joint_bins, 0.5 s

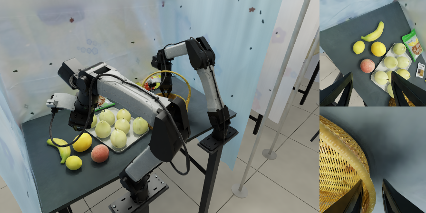R joints -3 120 94 -67 -3 -52, 386 -239 66, -5 5 -100, 76 -65 -8, 33. L joints 17 58 70 -69 0 -39, 231 299 260, 52 15 -84, 73 -58 35, 65. Camera -384 459 719, 62 -53 -58, -65 -76 -1

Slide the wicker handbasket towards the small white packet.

128 128 128 128 128 128 52 128 128 128 128 128 128 166
